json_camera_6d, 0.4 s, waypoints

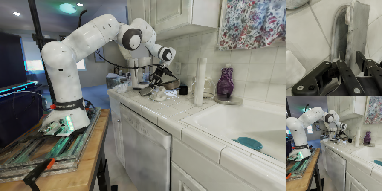R 70 -83 1091, -50 85 16, -86 -45 -26, 28. Camera 289, -5 -96 -28
{"arm": {"position": [0.070, -0.083, 1.091], "rotation": [0.150, 0.265, -0.952, -0.855, -0.448, -0.260], "gripper": 0.028}}

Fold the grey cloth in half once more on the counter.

{"arm": {"position": [0.070, -0.082, 1.093], "rotation": [0.151, 0.264, -0.953, -0.859, -0.443, -0.259], "gripper": 0.031}}
